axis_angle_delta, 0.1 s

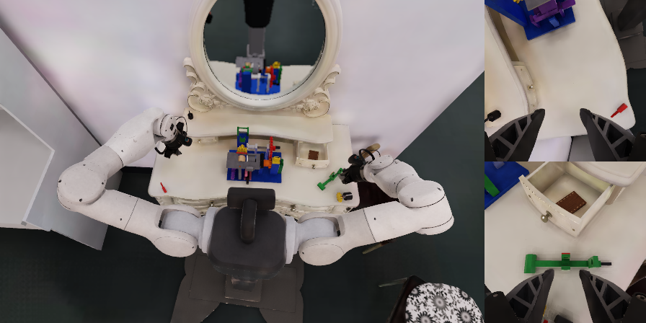R 363 -410 103, 36 33 -87, 64 -77 -3, 33. L 388 290 231, 19 -10 -98, -94 28 -22, 43. Camera -199 12 1242, 47 2 -88, 6 -100 1

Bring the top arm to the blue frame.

right position: -0.4 -0.5 -0.5; rotation: 0.62 -0.78 -0.10 4.6; gripper: 3.3
left position: 0.0 0.0 0.0; rotation: -0.22 -0.91 -0.35 0.1; gripper: 4.3
